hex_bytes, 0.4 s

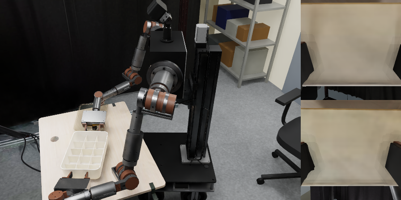R -346 1078 1230, -2 32 -95, 100 1 -2, 69. L -353 1072 905, 2 32 95, -100 -1 2, 71. Base. Camera 1153, 0 56 83, 100 0 0

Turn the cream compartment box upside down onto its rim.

8018058018008008000B880280080780080080001680080080B
